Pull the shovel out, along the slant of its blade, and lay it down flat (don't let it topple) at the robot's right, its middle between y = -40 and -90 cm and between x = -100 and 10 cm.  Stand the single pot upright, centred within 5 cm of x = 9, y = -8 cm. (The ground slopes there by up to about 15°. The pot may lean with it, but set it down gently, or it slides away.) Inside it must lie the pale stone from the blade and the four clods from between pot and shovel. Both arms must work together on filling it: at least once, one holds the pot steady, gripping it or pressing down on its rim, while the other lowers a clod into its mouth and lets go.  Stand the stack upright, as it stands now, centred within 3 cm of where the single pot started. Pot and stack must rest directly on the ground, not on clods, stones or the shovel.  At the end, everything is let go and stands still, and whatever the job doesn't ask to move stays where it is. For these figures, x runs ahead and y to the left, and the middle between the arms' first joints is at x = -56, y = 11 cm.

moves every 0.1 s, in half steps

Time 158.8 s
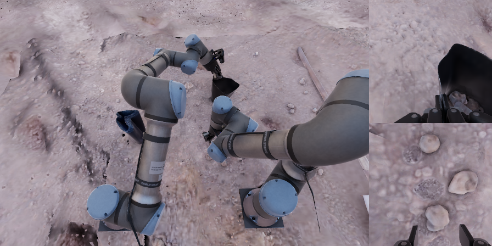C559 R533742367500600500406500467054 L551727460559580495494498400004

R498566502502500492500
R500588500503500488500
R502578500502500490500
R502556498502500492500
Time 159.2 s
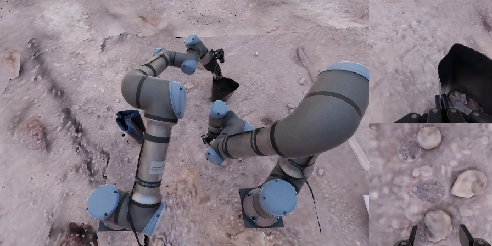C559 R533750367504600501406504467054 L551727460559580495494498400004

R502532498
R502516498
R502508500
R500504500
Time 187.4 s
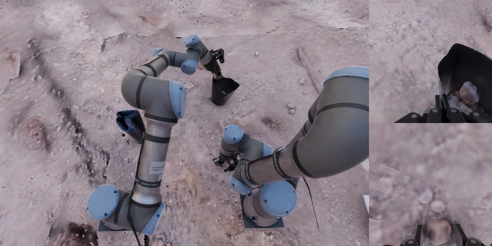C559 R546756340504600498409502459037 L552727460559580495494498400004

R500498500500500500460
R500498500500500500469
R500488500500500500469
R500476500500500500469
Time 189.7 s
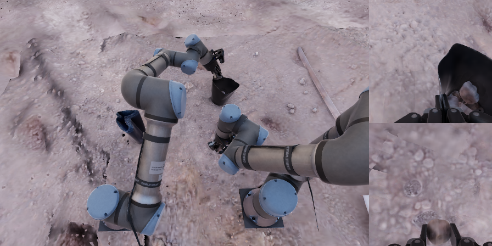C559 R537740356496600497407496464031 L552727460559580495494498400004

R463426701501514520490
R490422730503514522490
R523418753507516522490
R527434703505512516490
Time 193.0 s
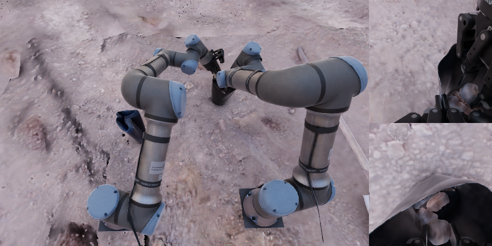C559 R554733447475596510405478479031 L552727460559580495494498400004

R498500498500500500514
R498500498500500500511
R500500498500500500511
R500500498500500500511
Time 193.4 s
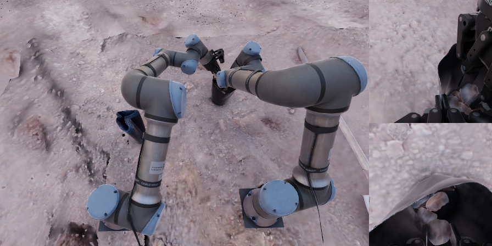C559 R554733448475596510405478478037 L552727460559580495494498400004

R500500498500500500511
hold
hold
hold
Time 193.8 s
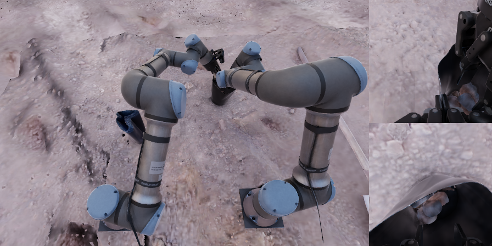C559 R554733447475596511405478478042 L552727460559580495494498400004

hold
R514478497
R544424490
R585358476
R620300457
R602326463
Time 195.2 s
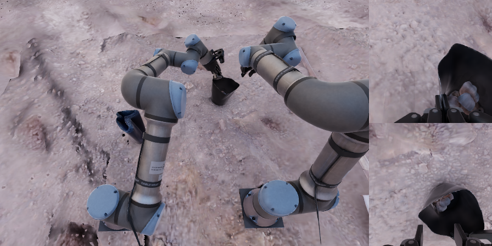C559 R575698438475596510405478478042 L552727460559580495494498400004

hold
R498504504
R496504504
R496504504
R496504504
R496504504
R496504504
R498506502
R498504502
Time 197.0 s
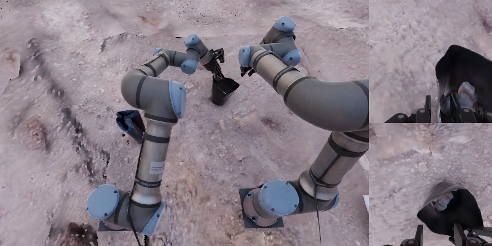C559 R574698438475596511405478478042 L552726460559580495494498400027

L498458502
L498454502
L498452502
L498450502
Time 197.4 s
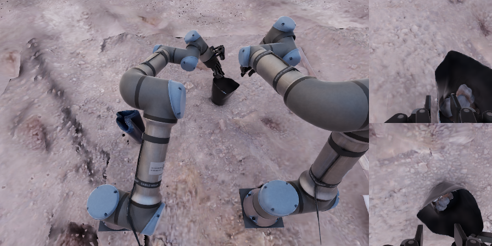C559 R574698438475596510405478478042 L551721460559580495494498400028

L498450502
L498450502
L496450504
L498462504
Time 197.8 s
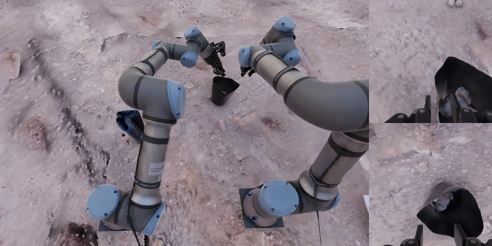C559 R574698438475596510405478478042 L551715460559580495494498400028

L498474502
L498484502
L498490502
L498494502
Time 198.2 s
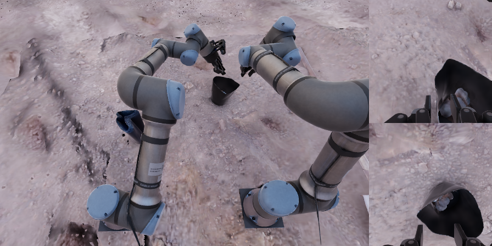C559 R574698438475596510405478478042 L551713460559580495494498400028

L498496502
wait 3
L492496502
L474492505504502500500
L442484507508504502500
L403476510512506505500
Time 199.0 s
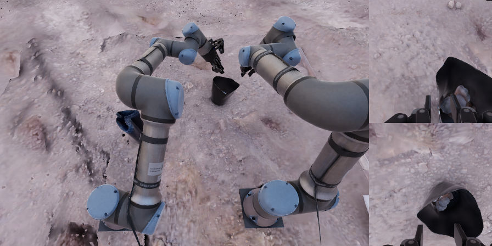C559 R574698438475596510405478478042 L548712461559581496493500400028

L361466512518510507500
L321458508524512509500
L284452498528514511500
L252448485531518515500
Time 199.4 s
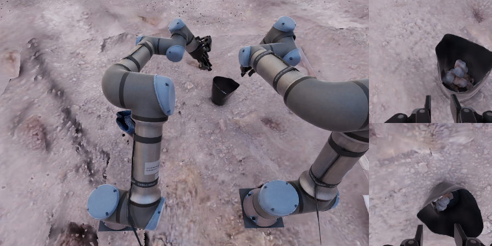C559 R574698438475596510405478478042 L528706462556583500488509401028

L303460483525514513500
L287460468525516515500
L270460450527518517500
L239460424529522521500
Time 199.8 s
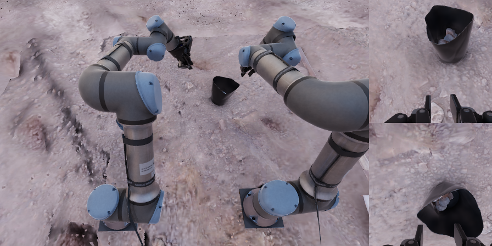C559 R574698438475596510405478478042 L501701459551586507480519404028

L291470433523518517500
L278474410525520519500
L273480388525522523500
L320486406519518519500
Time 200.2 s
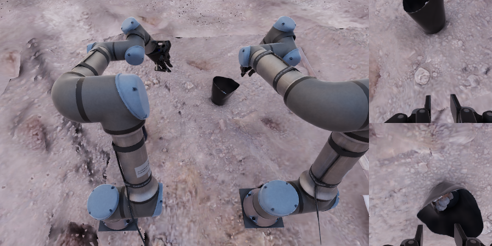C559 R574698438475596510405478478042 L473697449545589512471527408028

L309492379521522523500
L306498357519524525500
L296508327521528527500
L340510357515524523500
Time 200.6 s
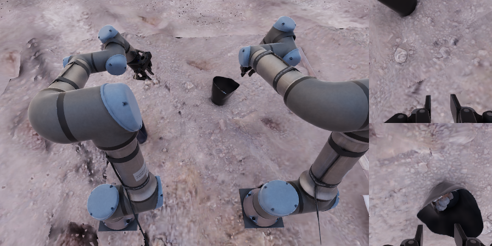C559 R574698438475596510405478478042 L449696433537591516459532415028

L347518341513526523500
L360528328513526525500
L364538310511528527500
L373548298511530527500
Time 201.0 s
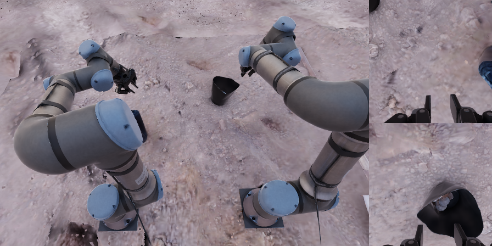C559 R574698438475596510405478478042 L431698413529594518447532422028

L391556299507530526500
L411560308505530524500
L430562323503528522500
L447560343501524518500
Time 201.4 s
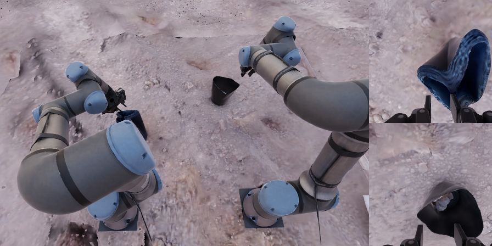C559 R574698438475596510405478478042 L419704389522596517434528430028

L462556368501520514500
L473548395501516512500
L483536425500512508500
L490526454500508506500
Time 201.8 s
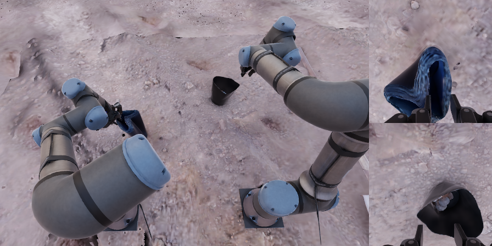C559 R574698438475596510405478478042 L415710376518597517428524435028

L495516474
L499510486
L500506492
L500504496
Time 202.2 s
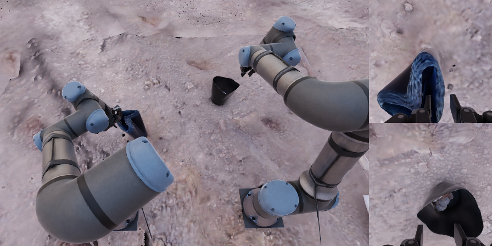C559 R574698438475596510405478478042 L415711374517597516427523436028

L500504498
hold
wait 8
L502516504
L506552510
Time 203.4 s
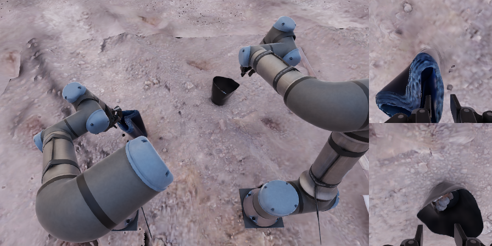C559 R574698438475596510405478478042 L415712374517597516427523436028

L513588515
L515596513
L514576509
L510550504
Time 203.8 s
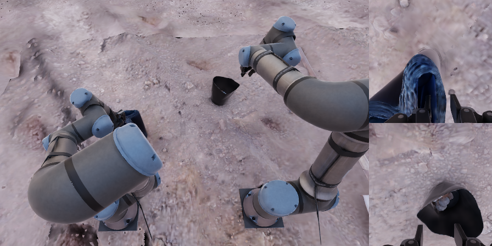C559 R574698438475596510405478478042 L416722375517597516427523436028

L506528502
L504514502
L502506500
hold
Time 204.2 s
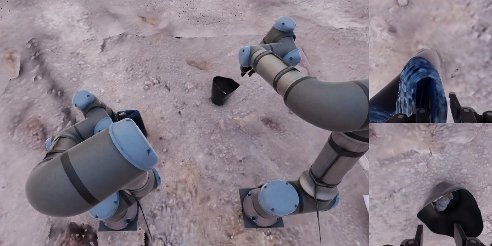C559 R574698438475596510405478478042 L417725375517597516427523436028

hold
hold
L500500500500500500472
L500498502500500500472
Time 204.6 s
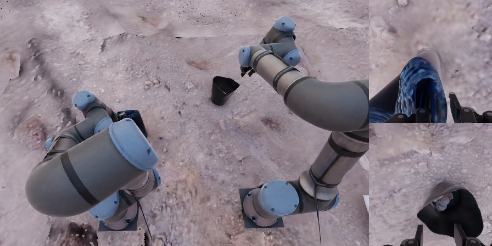C559 R574698438475596510405478478042 L417725375517597516427523436028

L500498502500500500472
hold
L500498502500500500484
L500498502500500500486
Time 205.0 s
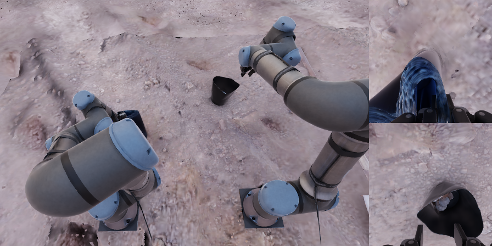C559 R574698438475596510405478478042 L417725375517597516427523436014

L500488500500500500486
L500478500500500500486
L500470500
L500464500
L500462500
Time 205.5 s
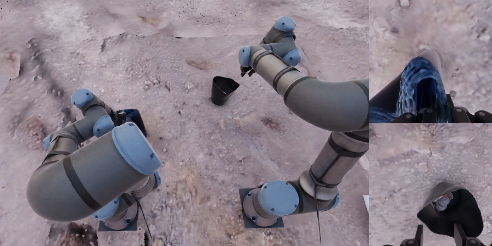C559 R574698438475596510405478478042 L417722375517597516427523436014

L500460500
L500458500
L500458500
L500468500
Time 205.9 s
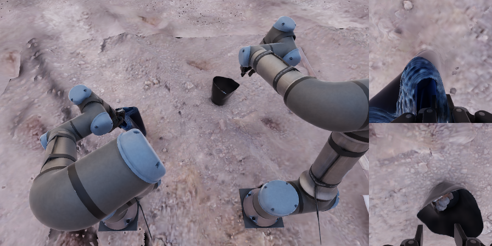C559 R574698438475596510405478478042 L417717375517597516427523436014

L500478500
L500488500
L500494500
hold
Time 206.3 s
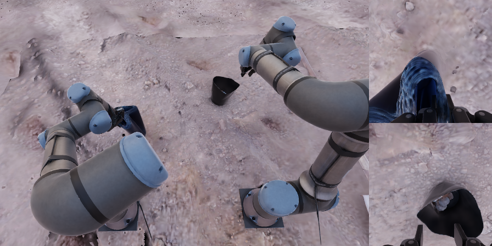C559 R574698438475596510405478478042 L417715375517597516427523436014

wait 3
L506502504
L525500515
L557500529
L596500544498500502490
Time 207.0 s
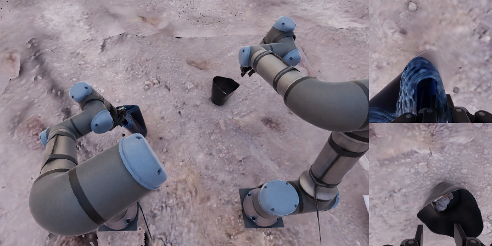C559 R574698438475596510405478478042 L420715377517597516427523436014

L638500558
L677502562
L711504562
L738506551
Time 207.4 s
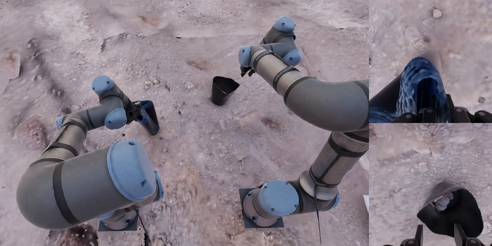C559 R574698438475596510405478478042 L439715384516598515426522436014

L755506535
L755508517
L740508501502500498490
L709508489
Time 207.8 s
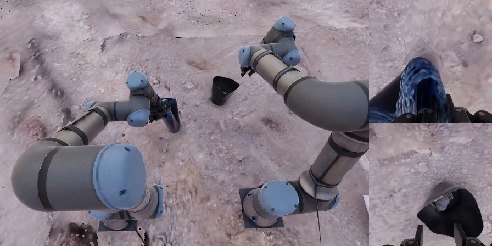C559 R574698438475596510405478478042 L469715388516598515426522436014

L659508485
L605506487
L560504491
L532502495
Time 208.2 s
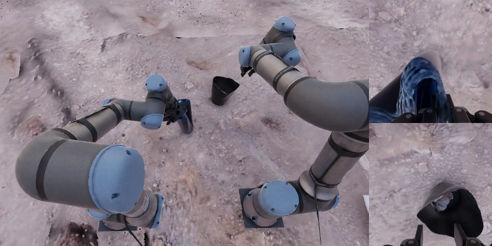C559 R574698438475596510405478478042 L484716386517597516427523436014

L514502499
L506500500
hold
hold
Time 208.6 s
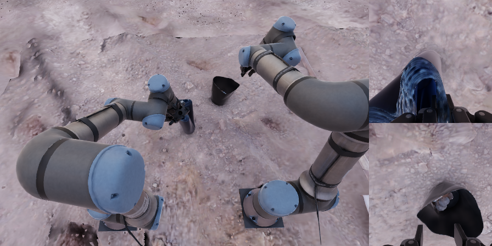C559 R574698438475596510405478478042 L486716386517597516427523436014

L496500502
L494500502
L494502502
L494502502
L496502502
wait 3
L498504500
L498508500
L498512500
L498514498
L498514498
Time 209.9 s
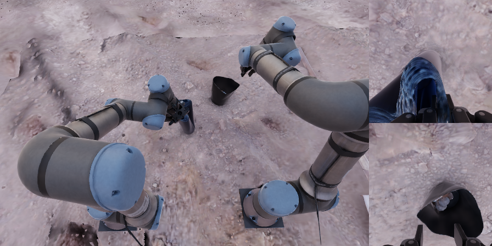C559 R574698438475596510405478478042 L486717386517597516427523436014

L498514498
L498512498
L498512498
L498510498
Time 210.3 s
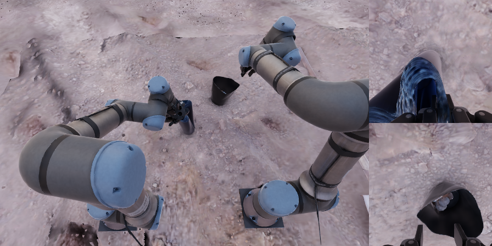C559 R574698438475596510405478478042 L486719386517597516427523436014

L500510498
L500510498
L500510498
L500510498
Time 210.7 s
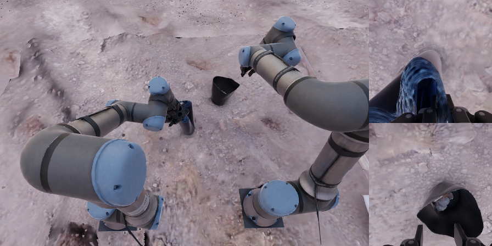C559 R574698438475596510405478478042 L486720386517597516427523436014

L500510498
L500510498
L500510498
L500510498
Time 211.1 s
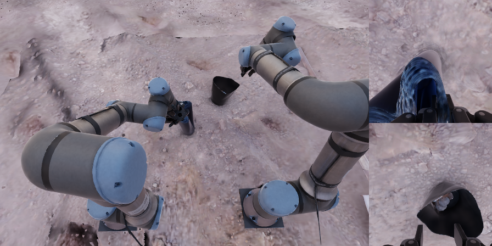C559 R574698438475596510405478478042 L486721386517597516427523436014

L500510498
L498508498
L498506498
L498504498
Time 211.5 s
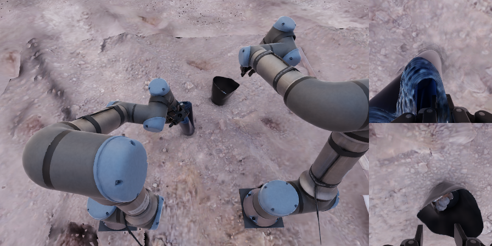C559 R574698438475596510405478478042 L485722386517597516427523436014

hold
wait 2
L500500498500500498514
L500500498500500498514
L500488498500500498514
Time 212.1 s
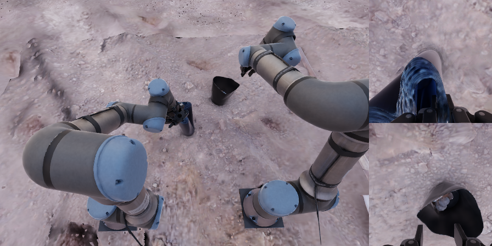C559 R574698438475596510405478478042 L485722386517597516427523436015

L498476496500500500514
L496464494500500500511
L494458494
L492454494
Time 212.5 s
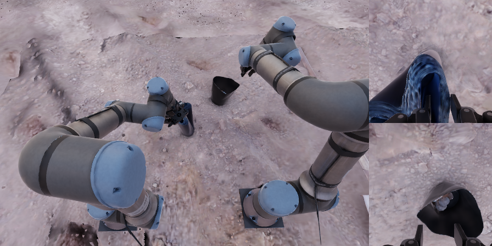C559 R574698438475596510405478478042 L485719385517597516427523436028

L492452494
L494462496
L496472498
L498482500
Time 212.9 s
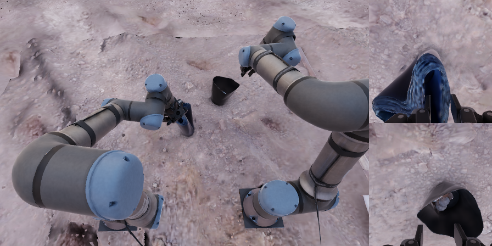C559 R574698438475596510405478478042 L484714384517597516427523436028

L500490500
L500494500
hold
hold
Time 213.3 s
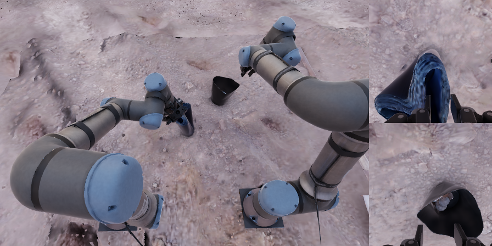C559 R574698438475596510405478478042 L484713384517597516427523436028

hold
hold
hold
hold
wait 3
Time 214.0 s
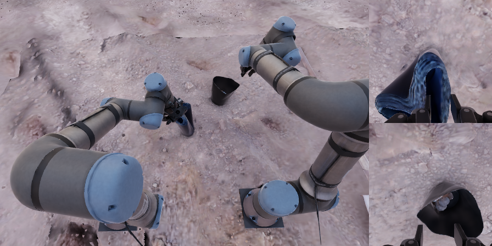C559 R574698438475596510405478478042 L484713384517597516427523436028

hold
hold
R500488500500500500540 L498490498500500500540
R500478500500500500540 L496478496500500500540
R500466500500500500540 L494466496500500500540
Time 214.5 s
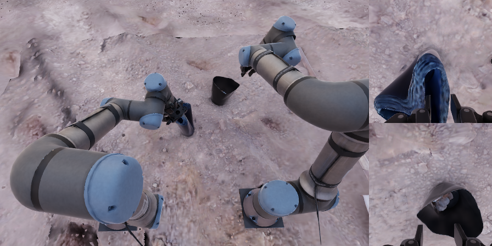C559 R574698438475596510405478479046 L484713384517597516427523436034

R500456500500500500540 L492456496502500500540
R500452500500500500538 L492450496502500500540
R500450500500500500523 L490450496502500500532
R500450500500500500508 L490448494500500500519
